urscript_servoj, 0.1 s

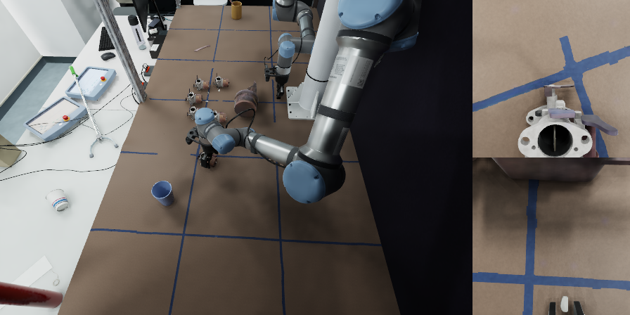R joints 4 -58 103 -91 91 84, 171 -41 18, 0 0 -100, 4 -100 0, 21. L joints -50 -106 -86 -112 -122 -30, 521 439 23, -1 0 -100, -36 -93 0, 88. Camera 364 1093 1017, 3 -56 -83, -100 -4 -1
servoj([0.0752, -1.0037, 1.8046, -1.5843, 1.5957, 1.4672]) # right
rq_move(195) # right
servoj([-0.8665, -1.8522, -1.5015, -1.9512, -2.1373, -0.5274]) # left
rq_move(2) # left

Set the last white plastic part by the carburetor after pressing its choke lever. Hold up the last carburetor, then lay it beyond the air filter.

servoj([0.0730, -1.0046, 1.7938, -1.5725, 1.5939, 1.4690]) # right
rq_move(196) # right
servoj([-0.8630, -1.8559, -1.4897, -1.9641, -2.1353, -0.5311]) # left
rq_move(0) # left
